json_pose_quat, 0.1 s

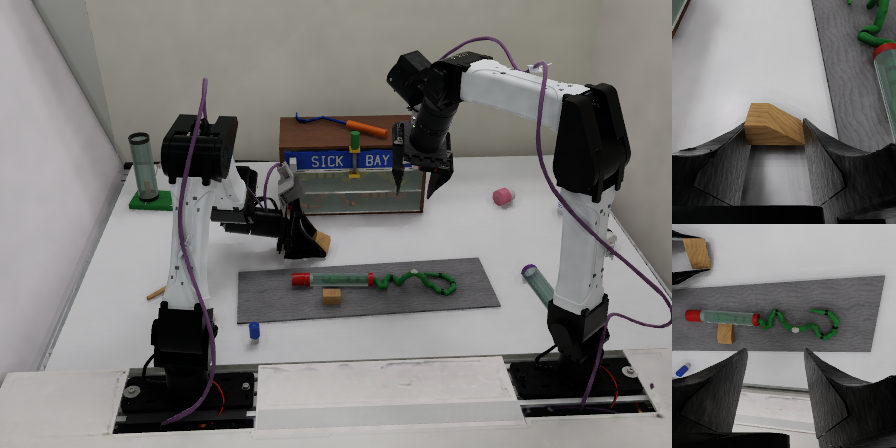R 298 -78 195, 40 12 -91, -4 -99 -15, 53. L 381 89 19, 1 -98 -18, -100 -1 4, 45. Camera -765 120 822, 83 -5 -55, -5 -100 0
{"right": {"position": [0.298, -0.078, 0.195], "rotation": [0.071, -0.976, 0.035, -0.204], "gripper": 0.053}, "left": {"position": [0.381, 0.089, 0.019], "rotation": [0.460, 0.556, -0.530, 0.445], "gripper": 0.045}}

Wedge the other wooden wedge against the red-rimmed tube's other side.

{"right": {"gripper": 0.054}, "left": {"position": [0.381, 0.091, 0.019], "rotation": [0.450, 0.554, -0.536, 0.452], "gripper": 0.005}}
